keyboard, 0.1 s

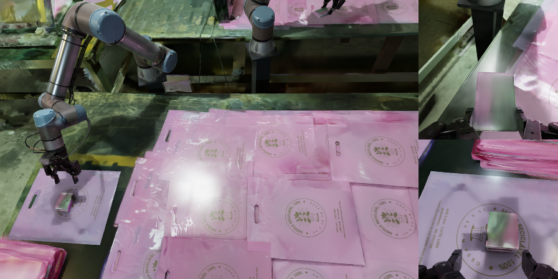R -727 1066 567, -2 88 -48, -100 -1 4, 78. L 579 1061 1612, -45 87 -19, -39 0 92, 57. Camera 1147, -9 82 57, 99 11 0

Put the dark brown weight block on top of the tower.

R> d26 r6 w9 q5 x1 L> a3 r8 s28 x41
